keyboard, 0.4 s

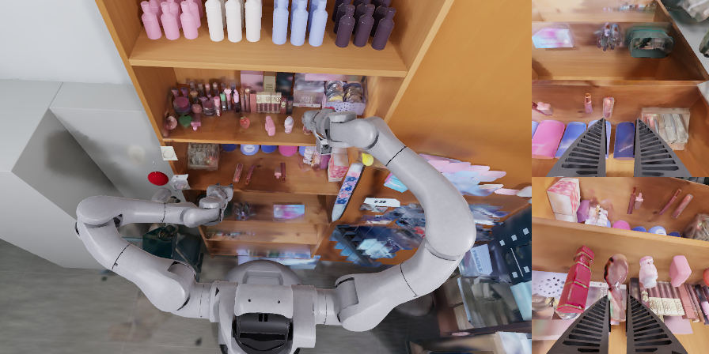R 172 784 733, -9 66 75, -99 2 -13, 24. L -161 1147 653, 3 70 71, -100 0 4, 44. Camera 1270, 2 85 52, 100 -2 0

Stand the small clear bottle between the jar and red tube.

R> a1 f8 w9 q1 x5
